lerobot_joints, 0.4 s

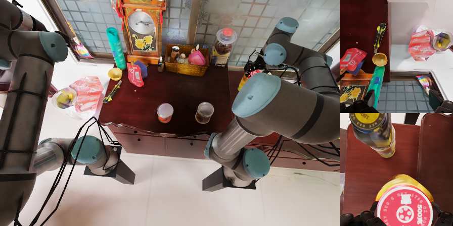R joints 66 -91 111 -110 -90 -27, 476 -416 197, 0 -1 -100, -6 100 -1, 80. L joints 94 -121 110 -108 -92 4, 368 498 427, 49 0 -87, 0 100 0, 87. Camera -184 7 957, 46 2 -89, 8 -100 2
{"right_j1.pos": 66.4, "right_j2.pos": -90.7, "right_j3.pos": 110.9, "right_j4.pos": -110.3, "right_j5.pos": -90.3, "right_j6.pos": -27.0, "right_grip.pos": 91, "left_j1.pos": 94.3, "left_j2.pos": -121.4, "left_j3.pos": 110.2, "left_j4.pos": -107.5, "left_j5.pos": -92.2, "left_j6.pos": 3.6, "left_grip.pos": 100}

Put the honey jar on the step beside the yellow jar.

{"right_j1.pos": 60.5, "right_j2.pos": -74.8, "right_j3.pos": 116.3, "right_j4.pos": -131.4, "right_j5.pos": -89.9, "right_j6.pos": -29.8, "right_grip.pos": 46, "left_j1.pos": 94.3, "left_j2.pos": -121.4, "left_j3.pos": 110.2, "left_j4.pos": -107.5, "left_j5.pos": -92.2, "left_j6.pos": 3.6, "left_grip.pos": 100}
